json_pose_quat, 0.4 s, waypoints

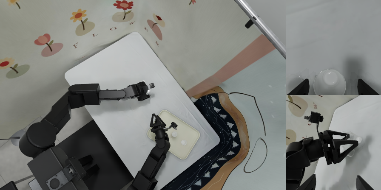R 504 -10 133, 36 90 -26, 28 -37 -89, 49. L 566 152 37, 52 -15 -84, -28 -96 0, 59. Camera 389 -47 1421, 10 14 -99, 81 -59 0
{"right": {"position": [0.504, -0.010, 0.133], "rotation": [0.561, -0.794, -0.012, -0.235], "gripper": 0.049}, "left": {"position": [0.566, 0.152, 0.037], "rotation": [0.039, 0.949, -0.136, 0.281], "gripper": 0.059}}

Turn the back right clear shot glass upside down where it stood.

{"right": {"rotation": [0.560, -0.794, -0.011, -0.236], "gripper": 0.050}, "left": {"position": [0.571, 0.153, 0.040], "rotation": [0.038, 0.949, -0.135, 0.282], "gripper": 0.053}}
